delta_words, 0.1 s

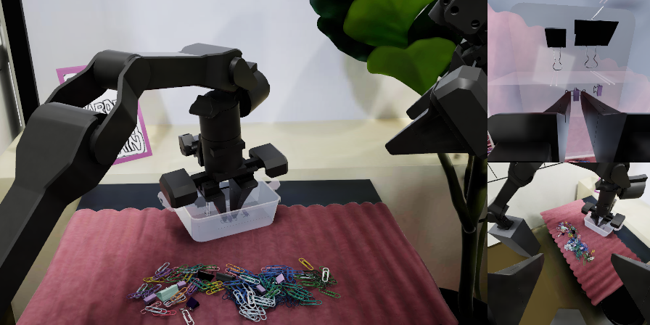R 154 191 449, -67 67 33, 45 0 89, 86. L -24 443 698, 6 99 10, 90 -9 42, 12. Camera 462, 0 45 89, 100 0 0

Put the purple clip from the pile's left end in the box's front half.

R right 0 open 1 L left 1 up 19 near 1 tipaway 2 tipright 1 open 1
